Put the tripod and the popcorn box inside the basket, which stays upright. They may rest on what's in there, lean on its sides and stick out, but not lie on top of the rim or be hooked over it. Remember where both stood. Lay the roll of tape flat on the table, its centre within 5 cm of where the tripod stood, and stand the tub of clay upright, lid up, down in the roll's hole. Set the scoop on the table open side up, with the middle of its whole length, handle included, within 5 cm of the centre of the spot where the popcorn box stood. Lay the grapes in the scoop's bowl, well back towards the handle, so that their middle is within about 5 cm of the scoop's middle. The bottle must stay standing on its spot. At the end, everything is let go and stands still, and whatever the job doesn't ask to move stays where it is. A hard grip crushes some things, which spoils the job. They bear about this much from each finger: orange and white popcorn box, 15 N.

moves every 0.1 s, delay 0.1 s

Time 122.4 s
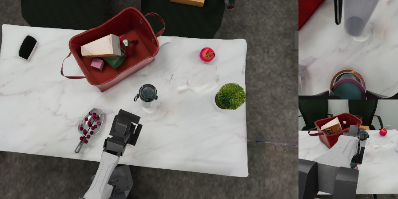C581 R475862269518588544593500463074

R492453478502500499500
R487448468504500498500
R485451461504500498500
R484459459504500499500
R488477469
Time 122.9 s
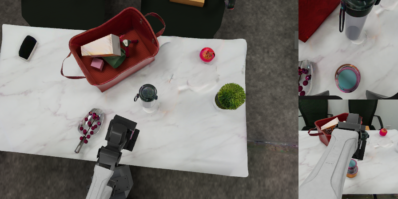C581 R473844263520584551593501463074

R492491479
R495497489496500501500
R497498494
R498496496
R499496498
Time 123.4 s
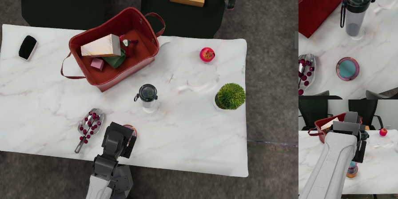C581 R470841257519584551593501463074

R499496499
R499498499
hold
hold
hold
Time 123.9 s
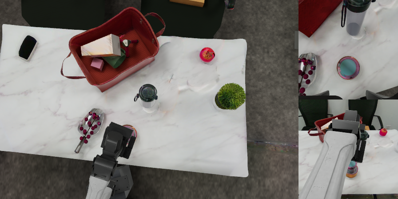C581 R470840256519584550593501463074

hold
hold
hold
hold
hold
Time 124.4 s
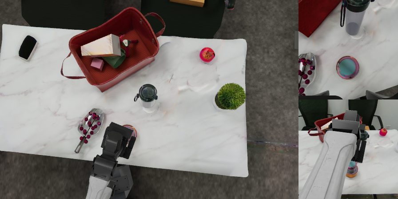C581 R470840256520584550593500463074

hold
hold
hold
hold
hold
